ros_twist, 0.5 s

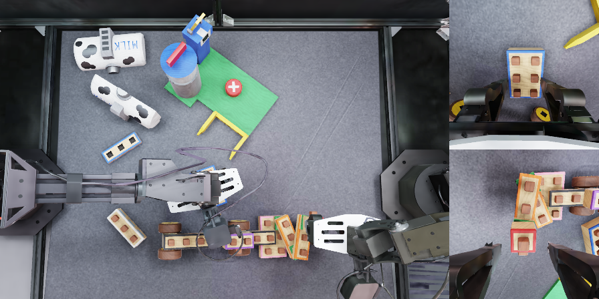R -67 -205 137, 0 26 -97, 2 97 26, 52. L 9 32 57, 0 2 -100, 34 -94 -2, 53. Camera 2 -9 844, 12 0 -99, 0 -100 0

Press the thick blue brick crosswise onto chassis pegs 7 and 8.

right_twist: {linear: {x: -0.001, y: 0.007, z: -0.029}, angular: {x: 0.00, y: 0.00, z: -0.01}}
right_gripper: {position: 0.054}
left_twist: {linear: {x: 0.001, y: -0.004, z: 0.003}, angular: {x: 0.00, y: 0.00, z: 0.00}}
left_gripper: {position: 0.054}
